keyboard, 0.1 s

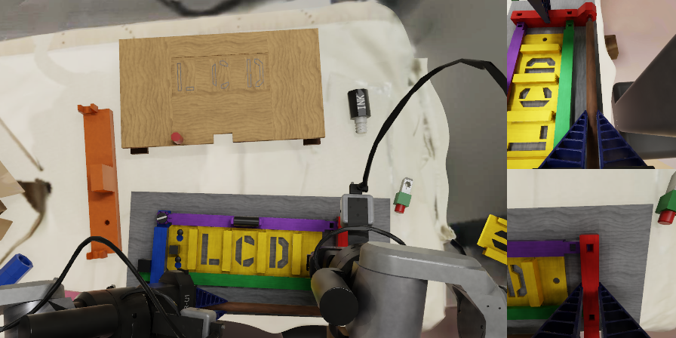R 163 724 -72, 6 99 13, 100 -6 -4, 21. L -31 729 -147, 75 66 -3, -4 0 -100, 14. Camera 749, 3 100 10, 100 -3 0

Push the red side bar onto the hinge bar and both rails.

R> a3 x21 L> x14
